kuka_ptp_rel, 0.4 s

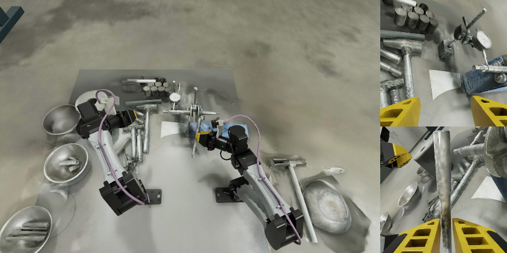R joints 18 39 27 -6 -40 26, 210 -48 230, 49 84 -23, 62 -52 -59, 12. L joints 31 67 65 -52 49 9, 297 260 267, 72 -46 -52, -17 -85 50, 47. Camera -193 20 969, 52 -3 -85, -3 -100 2

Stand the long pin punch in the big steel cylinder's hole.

R: PTP_REL {A1 7.49, A2 1.11, A3 -0.03, A4 2.99, A5 -1.53, A6 -3.21}
R: GRIP(0.0)
L: PTP_REL {A1 -14.46, A2 -11.78, A3 -10.93, A4 6.20, A5 10.67, A6 -0.86}
L: GRIP(55.9)
